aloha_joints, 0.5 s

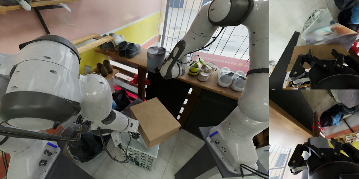R joints 21 33 0 -133 9 203 -5, 607 -264 36, 57 16 -80, -28 96 -1, 88. L joints -100 51 20 -140 -1 211 -22, 151 -9 -114, 27 -35 -89, 91 40 12, 88. Camera -235 0 624, 73 -3 -69, -6 -100 -2
[-1.740, 0.890, 0.347, -2.450, -0.020, 3.690, -0.391, 0.99, 0.374, 0.583, 0.004, -2.318, 0.151, 3.540, -0.091, 0.99]

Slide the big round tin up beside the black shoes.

[-1.765, 0.906, 0.364, -2.441, -0.047, 3.702, -0.374, 1.00, 0.405, 0.579, -0.030, -2.310, 0.175, 3.554, -0.067, 0.99]
